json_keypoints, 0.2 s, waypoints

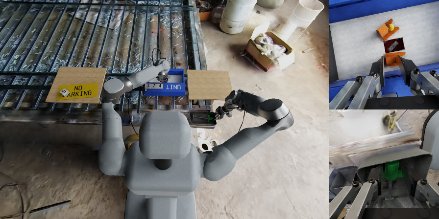R 444 -366 26, -1 37 -93, -98 16 7, 33. L 703 6 120, 35 -3 -93, -9 -100 0, 23. Camera -197 8 1206, 51 -1 -86, 2 -100 3
{"right": {"points": [444.3, -409.3, 137.6, 469.6, -369.7, 24.1, 417.4, -361.3, 27.7]}, "left": {"points": [660.9, 10.1, 231.8, 701.4, -14.8, 119.5, 705.3, 27.7, 119.6]}}

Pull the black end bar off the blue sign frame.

{"right": {"points": [443.9, -409.3, 137.7, 469.9, -369.7, 24.3, 417.4, -361.1, 27.7]}, "left": {"points": [650.6, 41.2, 268.4, 702.2, 13.7, 160.8, 705.5, 62.4, 161.0]}}
